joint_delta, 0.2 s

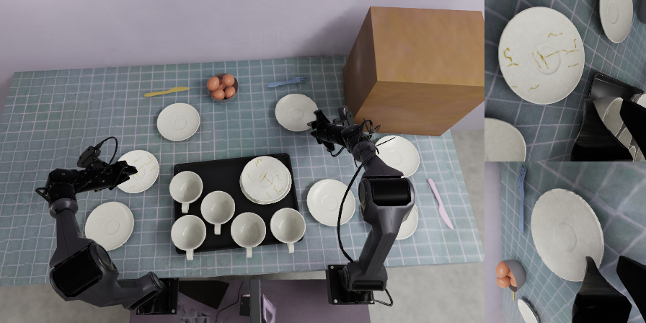R joints -3 114 -70 64 24 6, 489 -246 57, 57 30 -76, -68 -35 -65, 29. L joints 29 88 -64 -40 66 24, 333 347 131, 39 -47 -79, 28 -76 59, 34. Camera -7 5 1033, 37 0 -93, -5 -100 -2

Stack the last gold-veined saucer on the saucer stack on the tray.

R500500500500500500501 L559560476521500510501
